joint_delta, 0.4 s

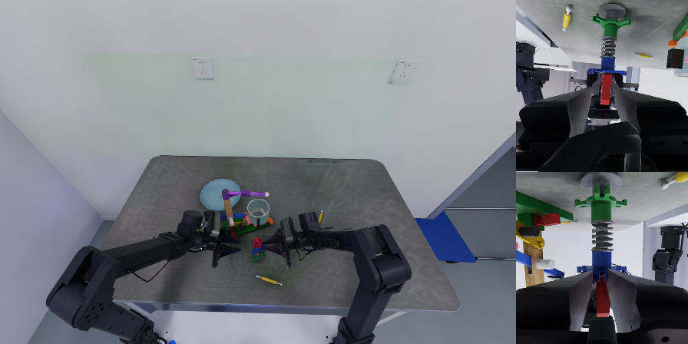R joints 14 106 46 -1 -68 -59, 279 -58 105, -7 96 -26, -100 -7 1, 14. L joints -22 88 40 7 57 34, 264 39 134, 5 -93 -37, 99 9 -8, 24. Camera -75 -39 849, 70 1 -71, 2 -100 0

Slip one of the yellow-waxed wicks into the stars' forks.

R500500500500500500486 L604407486268494608508
